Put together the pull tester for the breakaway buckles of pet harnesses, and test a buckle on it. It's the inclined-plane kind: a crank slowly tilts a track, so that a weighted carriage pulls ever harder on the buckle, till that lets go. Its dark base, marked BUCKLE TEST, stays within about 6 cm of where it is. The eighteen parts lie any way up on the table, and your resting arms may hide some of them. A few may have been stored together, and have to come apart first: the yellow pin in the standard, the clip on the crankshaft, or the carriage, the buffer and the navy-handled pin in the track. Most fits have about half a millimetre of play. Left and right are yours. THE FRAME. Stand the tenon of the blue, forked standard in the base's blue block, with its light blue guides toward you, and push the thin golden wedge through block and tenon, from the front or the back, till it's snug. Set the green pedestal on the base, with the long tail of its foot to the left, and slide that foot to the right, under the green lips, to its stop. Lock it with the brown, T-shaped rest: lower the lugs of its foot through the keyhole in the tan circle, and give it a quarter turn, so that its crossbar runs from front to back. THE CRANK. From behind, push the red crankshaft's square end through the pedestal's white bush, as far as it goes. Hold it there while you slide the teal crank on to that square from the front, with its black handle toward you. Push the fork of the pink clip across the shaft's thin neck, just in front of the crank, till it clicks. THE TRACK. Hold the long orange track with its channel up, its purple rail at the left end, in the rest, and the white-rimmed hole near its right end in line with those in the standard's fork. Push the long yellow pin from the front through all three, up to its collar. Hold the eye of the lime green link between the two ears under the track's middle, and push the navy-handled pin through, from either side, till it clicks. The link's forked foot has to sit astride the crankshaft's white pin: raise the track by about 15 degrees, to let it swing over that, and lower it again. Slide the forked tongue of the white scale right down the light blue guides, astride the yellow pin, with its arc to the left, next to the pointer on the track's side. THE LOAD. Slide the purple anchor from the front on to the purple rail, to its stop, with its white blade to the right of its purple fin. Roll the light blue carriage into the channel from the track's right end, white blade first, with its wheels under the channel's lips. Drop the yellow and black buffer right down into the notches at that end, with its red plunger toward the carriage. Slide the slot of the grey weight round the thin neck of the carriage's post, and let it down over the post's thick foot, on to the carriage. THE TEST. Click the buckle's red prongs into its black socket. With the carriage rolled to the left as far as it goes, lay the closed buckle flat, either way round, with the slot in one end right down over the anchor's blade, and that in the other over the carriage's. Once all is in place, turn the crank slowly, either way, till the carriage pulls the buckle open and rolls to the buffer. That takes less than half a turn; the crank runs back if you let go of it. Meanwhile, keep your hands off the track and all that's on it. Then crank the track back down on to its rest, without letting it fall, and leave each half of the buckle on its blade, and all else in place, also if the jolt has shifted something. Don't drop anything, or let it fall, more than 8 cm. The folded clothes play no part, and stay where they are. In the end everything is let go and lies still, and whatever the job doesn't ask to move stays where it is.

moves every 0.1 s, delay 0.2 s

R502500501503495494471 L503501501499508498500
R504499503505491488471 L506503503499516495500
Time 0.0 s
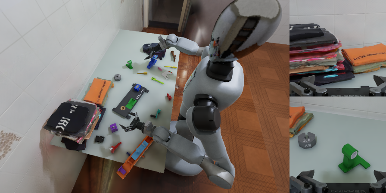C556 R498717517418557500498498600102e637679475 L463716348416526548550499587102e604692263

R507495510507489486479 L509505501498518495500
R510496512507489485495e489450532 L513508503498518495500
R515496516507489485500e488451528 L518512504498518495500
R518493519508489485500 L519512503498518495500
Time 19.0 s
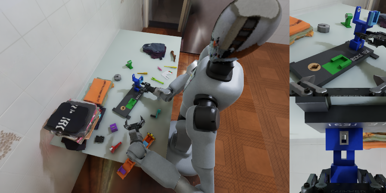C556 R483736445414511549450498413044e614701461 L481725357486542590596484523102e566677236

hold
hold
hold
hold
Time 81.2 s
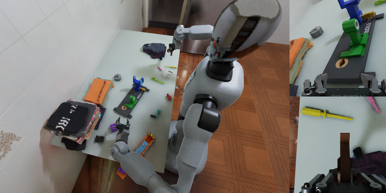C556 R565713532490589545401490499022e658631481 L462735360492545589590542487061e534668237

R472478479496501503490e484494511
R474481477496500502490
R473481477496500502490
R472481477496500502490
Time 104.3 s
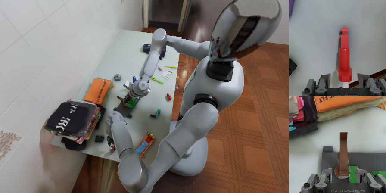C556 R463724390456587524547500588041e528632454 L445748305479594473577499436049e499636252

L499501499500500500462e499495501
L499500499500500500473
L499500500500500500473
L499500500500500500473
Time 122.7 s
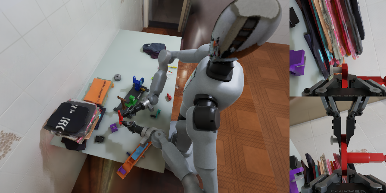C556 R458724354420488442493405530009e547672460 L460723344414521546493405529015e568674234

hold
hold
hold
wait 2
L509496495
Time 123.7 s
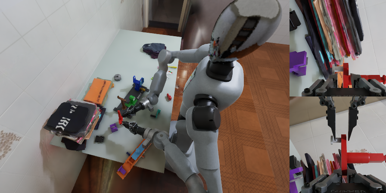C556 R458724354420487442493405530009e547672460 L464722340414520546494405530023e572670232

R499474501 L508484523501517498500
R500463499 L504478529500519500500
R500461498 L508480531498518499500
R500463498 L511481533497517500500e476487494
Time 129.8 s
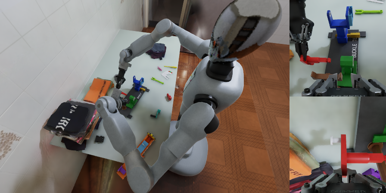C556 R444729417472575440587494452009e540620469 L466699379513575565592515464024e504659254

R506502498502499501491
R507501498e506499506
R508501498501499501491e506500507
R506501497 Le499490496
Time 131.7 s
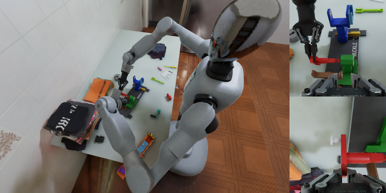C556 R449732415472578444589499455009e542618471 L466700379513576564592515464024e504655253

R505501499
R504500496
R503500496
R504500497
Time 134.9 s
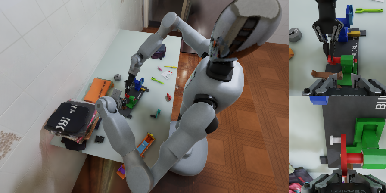C556 R463733409470577443588500453009e549614476 L466700379513575564592515464024e504655253

R507501496
R507501496
R507501496
R507501496
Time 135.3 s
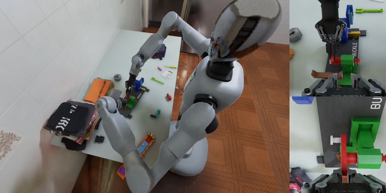C556 R465733407470577443588500453009e549613477 L466700379513575564592515464024e504655253

R507501496
R508502495
R507502496
R506502496
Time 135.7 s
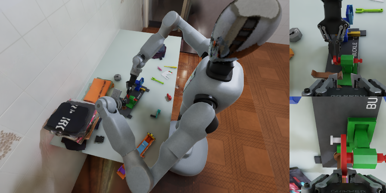C556 R467733407470577443588500453009e550613477 L466700379513575564592515464024e504655253

R506502496
R506502496
R507502496
R507502496
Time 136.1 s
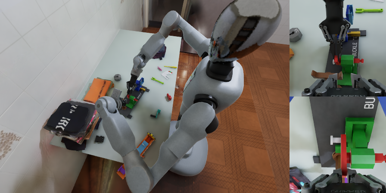C556 R468733406469577444588501453009e551613478 L466700379513575564592515464024e504655253

R507502496
R505502497
R504502497
R504502497
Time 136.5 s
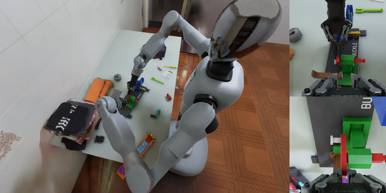C556 R469733405469577443588501453009e551612478 L466700379513575564592515464024e504655253

R504502498
R504502498
R504502498
R504502498
R503502498
R504501498
R505501497
R506501496
R506501496
R506501496
R506501496
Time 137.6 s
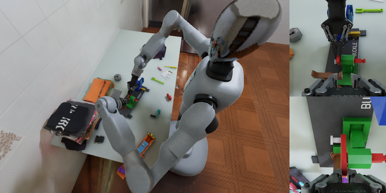C556 R469733405469577444588501453009e551612478 L466700379513575564592515464024e504655253

R506501496
R506501496
R500500500500500500491
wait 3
R500500500
R499499500
R498499501500500500514
R497499502500500500507
R497498503500500500505
R500498501
R504487509 L501506507494501501500e487494512
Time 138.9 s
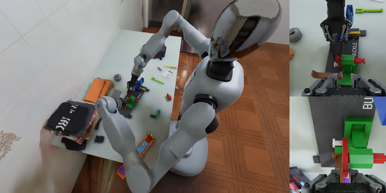C556 R468732406468577444588502452016e552612478 L466700379513575564592515464024e503655253

R509476517 L501511514487502502500e475491528
R513475517502499500500 L503514522487503502500
R516478512503497499500 L502516524489502501500
R523489499504496498540 L503519524490501501500
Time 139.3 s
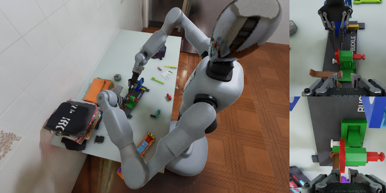C556 R472727410470577444588501453015e555608480 L466703383512583555591512461024e497653260

R525498491504497498540 L502518525491501501500
R529505483503497498535 L502518524491501501500e474449533
R528507483503497499517 L499519522490501502500e474436537
R528508482502497499507e503502503 L497520519488501503500
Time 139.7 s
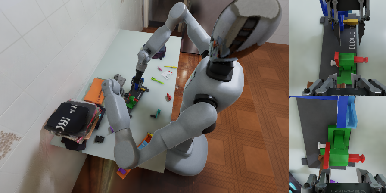C556 R482725409476581447591500458050e560603481 L468710394513589543590508458024e488648275

R527508482502498499500e502503503 L498521520488501502500
R526508480502498499500 L496517518486501503500
R527509479502498499500 L495515515484502504500
R527510480502498499500 L493507508490501503500
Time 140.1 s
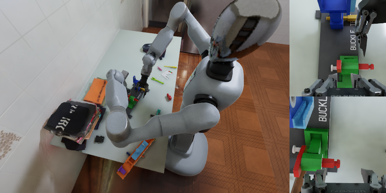C556 R494729402479584450592500461061e560602481 L469718403512595529589502455024e480627293

R529511481502498498500 L494502501497499501500e503479517
R528510481502497498500 L495501496e503481506
R528510480502497499500 L498499499
R527510481502498499500e493510499
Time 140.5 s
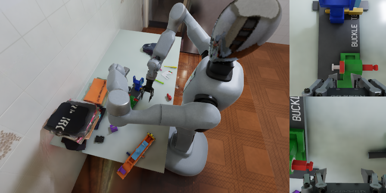C556 R506733395482586452593499464061e558603481 L468721406511598518589499454024e479615308

R528510481502498498500e492512499 Le503486508
R515505487 Le505480511
R513504488500498499500 L498500499
R513505489501498500500
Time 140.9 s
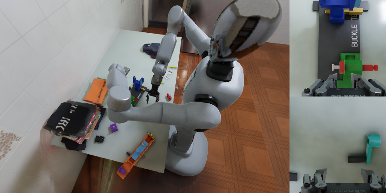C556 R517737388486588454594498467061e555606479 L468721406511598518589499454024e480610310

R515505488502498499500 Le505483510
R508502492 Le507478512
R505501493501499500500 L497499500
R505502494501499500500
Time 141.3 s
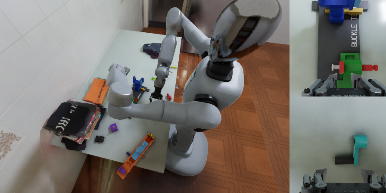C556 R523739384489589456595497469061e552608478 L468721406511598518589499454024e481607312

R506502494501499499500
R504502495501499499500 Le507481512
R503501495501499500500 Le508480513
R502501496502499500500 L496499499
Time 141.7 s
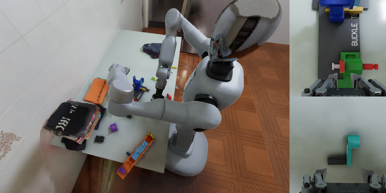C556 R527740382491590457596496471061e550609476 L469721406511598518589499454024e482604314

R503501495
R502501495501499500500
R500501497 Le505489508
R497499499 Le505489508
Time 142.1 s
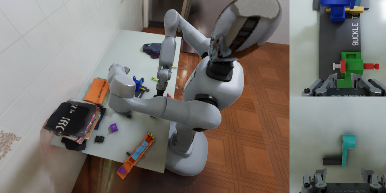C556 R529741381492591459596496473061e548609475 L468721406510598518589499454024e483600316

R496499500
R496499500
R496499500
R496499500
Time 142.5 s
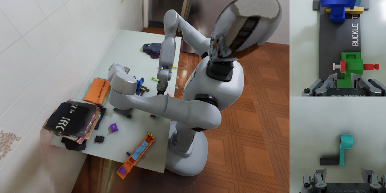C556 R530741380493591459596496474061e547609474 L468721406510598518589499454024e484598318

R496500500
R497500501
R498500500
hold
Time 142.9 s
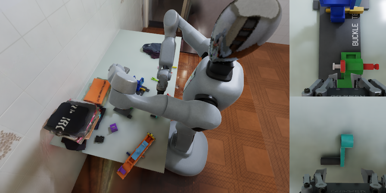C556 R529741380493591459596496473061e547609474 L468721406510598518589499454024e484598318

hold
hold
R501511501500500500470 L502509504494501503500
R502521502499500500470 L504517509488502506500
R505527502500500499479 L506522510491502505500
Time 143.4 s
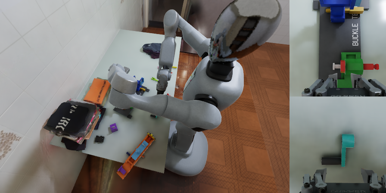C556 R529742380492591459596496473057e547610474 L468721406509598516589499454024e484598320

R504524501500500500494 L501522504496500503500
R503517500 L498518499497499501500
R502514499 L501510500e502503511
R500512497 L499504500
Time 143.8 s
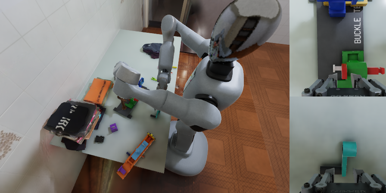C556 R529750380492591458596496473032e544617473 L469729409504600506588499452024e486600331

R500511496 L498502499
R500509496 L499502500
R500507496 L500502500
R500506496 L501503500
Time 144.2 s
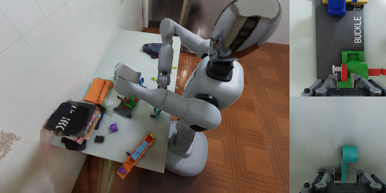C556 R529755379492591459596496473032e543620472 L469731409504600505588499453024e486601334

R500506497 L501502500
R500506497 L501502499
R500504498500500500468 L501501499500500500475
R500502499500500500468 L501501499500500500475e502497503
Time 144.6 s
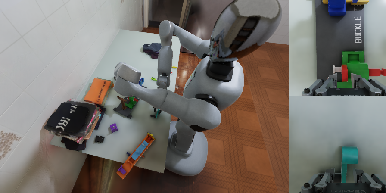C556 R529757378492591459596496473032e541623471 L469731409504600505588499452024e486601334

R500501499500500500479 L501501499500500500485e502497503
R501501500500500500492 L501501499500500500491
R501500500500500500492 L501501499500500500491
R501500500500500499492 L501501499500500500491
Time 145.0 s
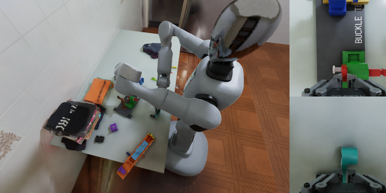C556 R529758378492591459596496473008e541624470 L469731409504600505588499453009e487601335

hold
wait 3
R500486500 L501500499503500500491
R500472500 L501499499505500500491
R498471496497505499492 L501499498509500497491
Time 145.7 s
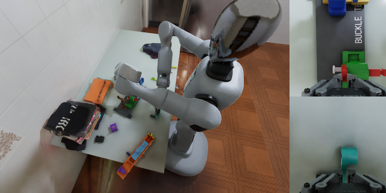C556 R529757378493591459596496473008e541623471 L469731409503600506588500453009e486601333

R499480493494509497492 L500500498511500495491
R499488492493513494492 L499500496512500493491
R498490491492515493492 L501500498511500493491
R497492492492516493492 L500500497511499493491
